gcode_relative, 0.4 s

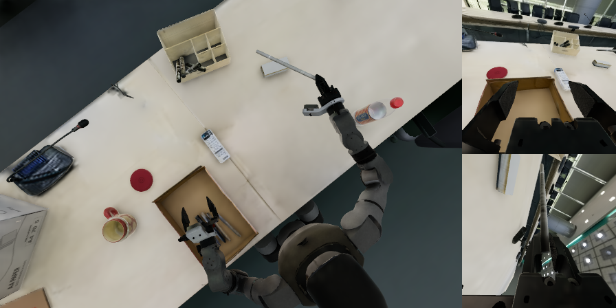R 394 -365 183, 93 -28 -22, 31 32 90, 12. L 316 192 166, 91 -25 -33, -22 -97 13, 82. Camera 345 27 901, 4 -3 -100, -62 -79 0

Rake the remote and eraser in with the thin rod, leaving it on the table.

T1 G91 G1 X6.9 Y-17.4 Z-4.7 A-1.3 B1.9 C-2.7 S0.0
T2 G91 G1 X0.0 Y0.0 Z0.0 A0.0 B0.0 C0.0 S81.8
